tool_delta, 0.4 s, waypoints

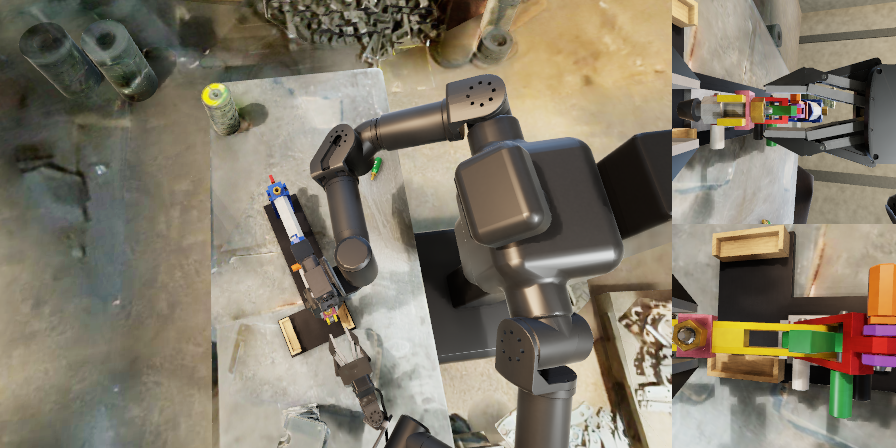R -22 1058 120, 8 98 -19, 90 2 44, 34. L 11 1112 54, -39 19 90, 92 0 40, 37. Camera 1220, 0 95 31, 100 0 0

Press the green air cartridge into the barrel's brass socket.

R502500500500500500501 L498498497501499500501
